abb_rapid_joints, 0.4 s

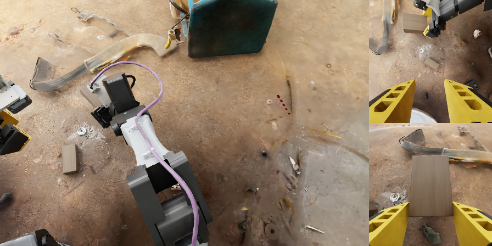R joints 41 130 96 -7 -14 -14, 425 216 80, 38 66 -64, 88 -48 2, 69. L joints 36 79 85 -86 22 63, 234 302 244, 35 -21 -91, -49 -87 1, 48. Camera 101 -106 744, 43 12 -89, 26 -97 0
T_ROB_R: MoveAbsJ [40.9,130.0,95.7,-7.2,-14.4,-13.9], vmax, fine, tool0;
T_ROB_R: g_MoveTo 69.3;
T_ROB_L: MoveAbsJ [35.5,78.6,84.9,-86.2,22.2,63.2], vmax, fine, tool0;
T_ROB_L: g_MoveTo 48.0;

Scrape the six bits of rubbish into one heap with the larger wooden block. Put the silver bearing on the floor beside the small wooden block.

T_ROB_R: MoveAbsJ [41.0,132.3,96.2,-7.6,-12.6,-12.2], vmax, fine, tool0;
T_ROB_R: g_MoveTo 27.9;
T_ROB_L: g_MoveTo 48.4;
